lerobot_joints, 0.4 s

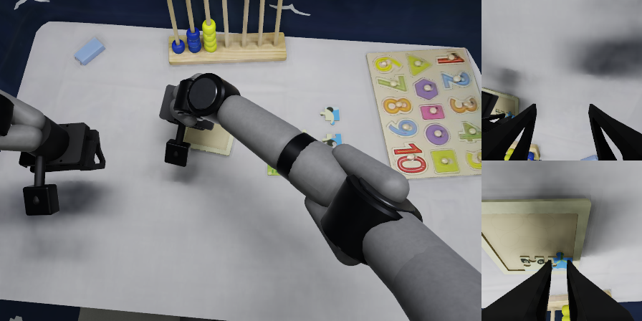R joints -44 -17 -56 -44 -76 -22 -65, 522 133 25, 28 -6 -96, 23 97 1, 17. L joints -36 70 -34 -97 -63 -75 -33, 381 311 124, -1 -17 -98, 0 98 -17, 60. Camera 163 34 777, 33 1 -94, 1 -100 -1
{"right_j1.pos": -44.0, "right_j2.pos": -16.9, "right_j3.pos": -55.9, "right_j4.pos": -43.7, "right_j5.pos": -76.3, "right_j6.pos": -21.7, "right_j7.pos": -65.3, "right_grip.pos": 19, "left_j1.pos": -36.4, "left_j2.pos": 70.1, "left_j3.pos": -34.0, "left_j4.pos": -97.1, "left_j5.pos": -62.6, "left_j6.pos": -75.4, "left_j7.pos": -32.7, "left_grip.pos": 67}

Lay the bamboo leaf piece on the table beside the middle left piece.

{"right_j1.pos": -43.8, "right_j2.pos": -17.4, "right_j3.pos": -55.5, "right_j4.pos": -42.9, "right_j5.pos": -76.9, "right_j6.pos": -21.9, "right_j7.pos": -65.0, "right_grip.pos": 20, "left_j1.pos": -36.4, "left_j2.pos": 70.1, "left_j3.pos": -34.0, "left_j4.pos": -97.1, "left_j5.pos": -62.6, "left_j6.pos": -75.4, "left_j7.pos": -32.7, "left_grip.pos": 66}
